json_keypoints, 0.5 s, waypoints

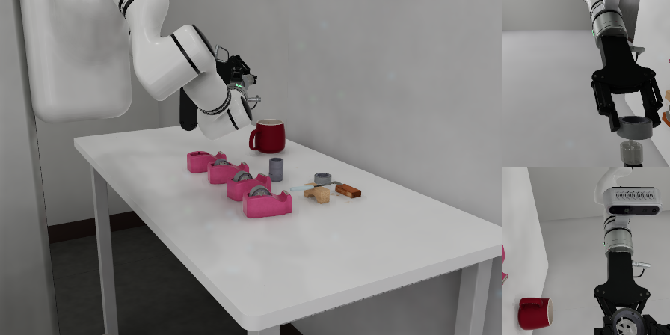R 358 27 242, 46 89 2, 3 -4 100, 42. L 411 60 247, 47 -87 -17, -8 15 -99, 3. Camera -184 -1149 440, 42 86 -29, 90 -44 0
{"right": {"points": [302.3, -79.4, 239.7, 356.7, 28.3, 211.3, 358.8, 25.8, 273.0]}, "left": {"points": [355.3, 164.0, 266.9, 410.4, 61.6, 235.2, 412.3, 58.1, 258.0]}}

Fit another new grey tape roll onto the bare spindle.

{"right": {"points": [302.1, -79.0, 241.7, 356.7, 28.1, 235.0, 357.4, 27.2, 255.0]}, "left": {"points": [352.2, 164.5, 266.6, 407.9, 62.3, 235.8, 409.6, 59.2, 255.5]}}
